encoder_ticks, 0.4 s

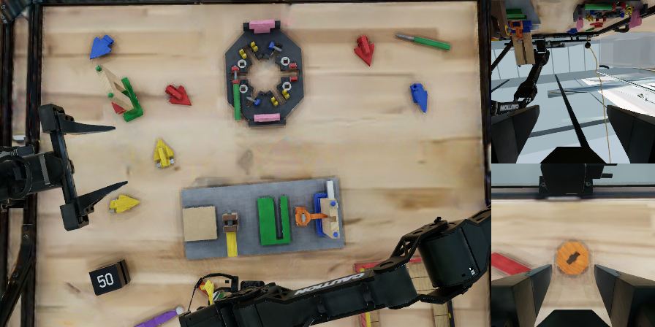R joints 21 146 124 -57 -27 114, -264 11 33, -49 0 -87, 1 100 -1, 45. L joints 10 6 1 0 -2 4, 51 218 184, 22 -97 -8, 98 21 7, 80. Camera 3 -4 870, 5 3 -100, 0 -100 -3
2283,3708,3458,1402,1739,3343,45,2163,2115,2058,2048,2020,2094,80

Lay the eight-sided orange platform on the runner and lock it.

2287,3716,3455,1416,1738,3346,45,2163,2115,2058,2048,2020,2094,80
